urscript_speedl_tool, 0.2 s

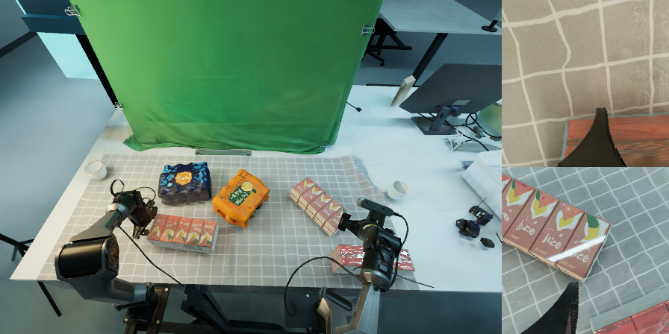R 378 685 302, 27 80 53, 91 -2 -42, 97. L -373 842 366, -2 100 5, 15 -5 99, 60. Camera 890, 2 78 62, 100 -3 0

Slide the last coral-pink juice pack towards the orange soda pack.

speedl(in_tool([0.000, 0.000, 0.000, 0.00, 0.00, 0.00]), a=5) # right
rq_move(6) # right
speedl(in_tool([-0.119, 0.038, 0.001, -0.01, 0.02, 0.30]), a=5) # left
rq_move(105) # left
